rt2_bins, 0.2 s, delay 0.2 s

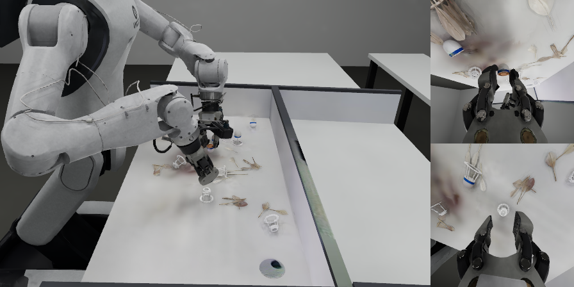R 342 -238 82, 33 20 -92, 54 -84 0, 45. L 347 -15 58, -1 -37 -93, 98 -19 7, 24. Camera 383 -1096 653, -2 88 -48, 100 2 0

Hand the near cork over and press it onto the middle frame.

0 128 129 128 129 128 128 159 128 128 133 128 128 128 255
